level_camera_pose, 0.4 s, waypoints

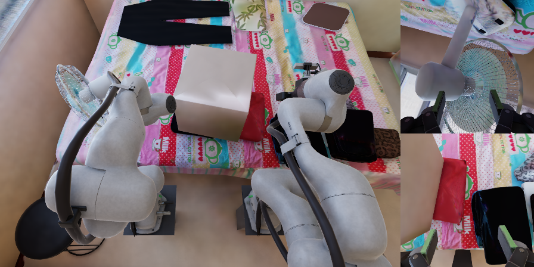R 387 743 546, 2 88 48, 100 -2 -1, 91. L -370 855 595, -78 51 36, -20 35 -91, 70. Camera 1133, 1 89 45, 100 -1 0
R597686386502588548600498499091 L408714399422551536480535409070

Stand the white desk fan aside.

L390736416430544556438500422070
